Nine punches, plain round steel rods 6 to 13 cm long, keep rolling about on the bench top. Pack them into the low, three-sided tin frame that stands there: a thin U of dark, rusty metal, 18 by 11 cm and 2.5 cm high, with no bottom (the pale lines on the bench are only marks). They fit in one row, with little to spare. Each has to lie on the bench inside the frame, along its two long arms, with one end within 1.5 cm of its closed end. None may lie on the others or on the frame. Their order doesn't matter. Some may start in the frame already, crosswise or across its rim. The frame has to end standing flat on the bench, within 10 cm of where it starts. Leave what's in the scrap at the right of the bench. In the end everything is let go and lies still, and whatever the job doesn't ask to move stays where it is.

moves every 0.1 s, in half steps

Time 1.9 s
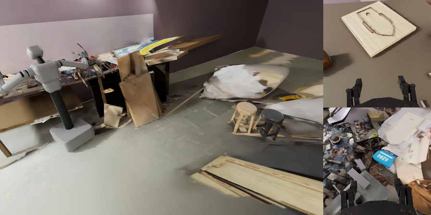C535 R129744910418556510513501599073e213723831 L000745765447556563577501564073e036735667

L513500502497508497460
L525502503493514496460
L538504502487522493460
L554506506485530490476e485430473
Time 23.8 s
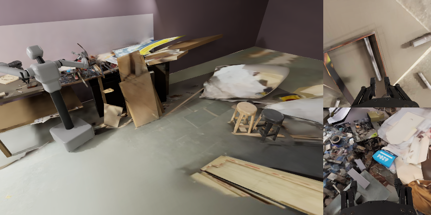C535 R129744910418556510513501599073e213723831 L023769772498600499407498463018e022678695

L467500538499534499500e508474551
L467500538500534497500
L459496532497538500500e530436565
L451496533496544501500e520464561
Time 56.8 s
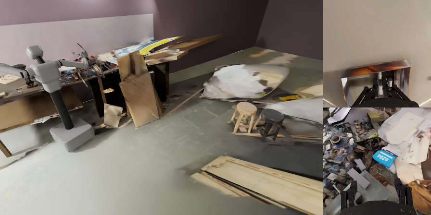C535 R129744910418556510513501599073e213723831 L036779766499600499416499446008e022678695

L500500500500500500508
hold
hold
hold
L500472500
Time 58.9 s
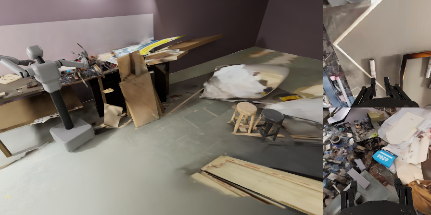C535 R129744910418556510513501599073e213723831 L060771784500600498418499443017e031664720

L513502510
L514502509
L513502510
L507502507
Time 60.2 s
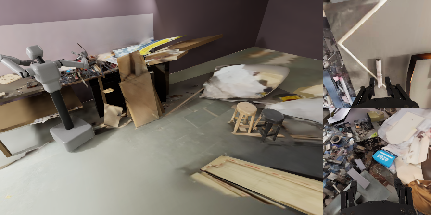C535 R129744910418556510513501599073e213723831 L062774786499600500418499442021e032665724

L503520494
L504516496
L503516497
L503518497
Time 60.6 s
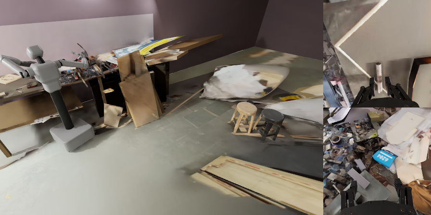C535 R129744910418556510513501599073e213723831 L062777786499600499418499442021e032666725

L503518497
L503516497
L503510497
L501504499
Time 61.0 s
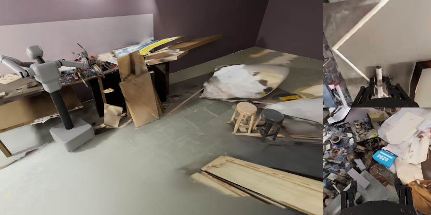C535 R129744910418556510513501599073e213723831 L062779786499600499418499442021e031668726

hold
hold
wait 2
L503502500500500500478
L503502500500500500478
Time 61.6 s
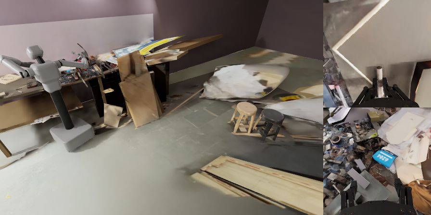C535 R129744910418556510513501599073e213723831 L063779786499600499418499442010e031668726

L501500499500500500490
L500500500500500500491
L500500500500500500491
L500500500500500500491
L500486500
L500470500
L487458496
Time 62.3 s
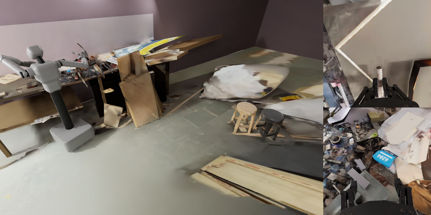C535 R129744910418556510513501599073e213723831 L063777785500600499418499442010e032666726

L476454487
L456464475500502500491
L444478468500504500491
L440486464
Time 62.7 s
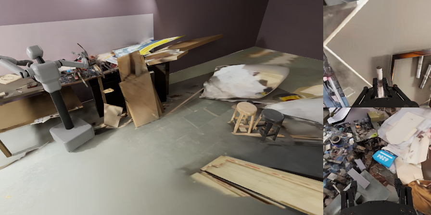C535 R129744910418556510513501599073e213723831 L054770780500600499417499444010e030664714

L461490474
L468498478501502501491
L468502478
L472504480
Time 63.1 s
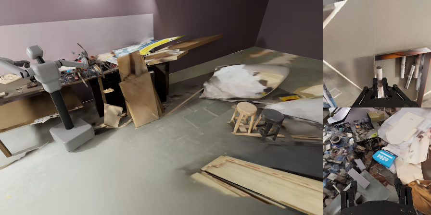C535 R129744910418556510513501599073e213723831 L047770775499600499416499445010e028665707

L476502484e486520472
L479502487e488520476
L486502491
L487502493
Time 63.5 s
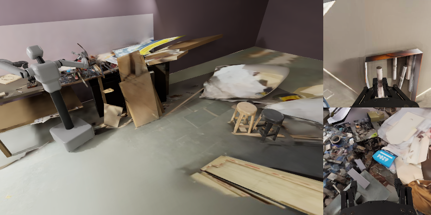C535 R129744910418556510513501599073e213723831 L043770772499600499416499445010e026668702

L487502493500502500491
L487502493
L487502493
L490500496
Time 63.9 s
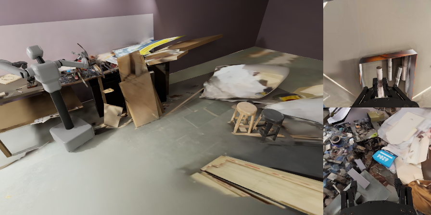C535 R129744910418556510513501599073e213723831 L041771771499600499416499446010e026669700

L494500497
L496500501e494510494
hold
hold
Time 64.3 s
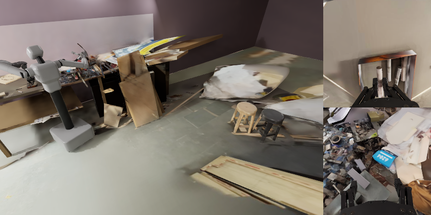C535 R129744910418556510513501599073e213723831 L040771771499600499416499446010e025670700

L497496500
L497498500
hold
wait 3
L500514500
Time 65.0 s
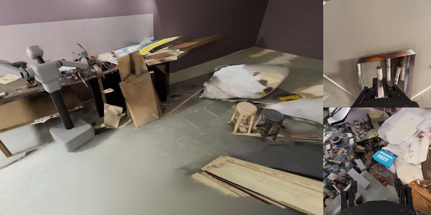C535 R129744910418556510513501599073e213723831 L040771771499600499416499446010e025670700

L500528500
L501524499
L503522497
L503522497
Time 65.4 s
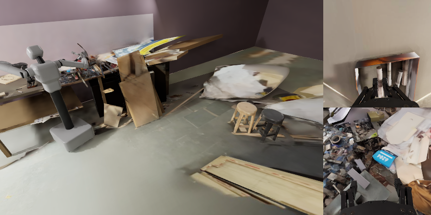C535 R129744910418556510513501599073e213723831 L040776771499600499416499446010e024673700

L506522494
L504516493e492520494
L503512492e492520491
L499506493
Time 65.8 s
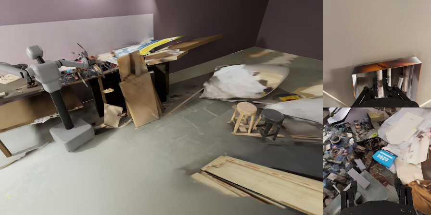C535 R129744910418556510513501599073e213723831 L039779770499600499416499446010e023676700

L494502491
L492502489
L494502491
L499500496
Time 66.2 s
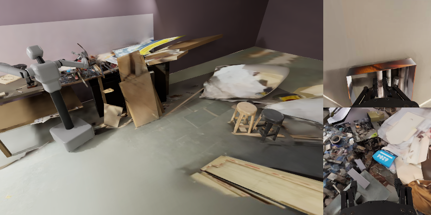C535 R129744910418556510513501599073e213723831 L038779768499600499416499446010e022677698

hold
hold
hold
L501500499499500499514
L501500499499500499511
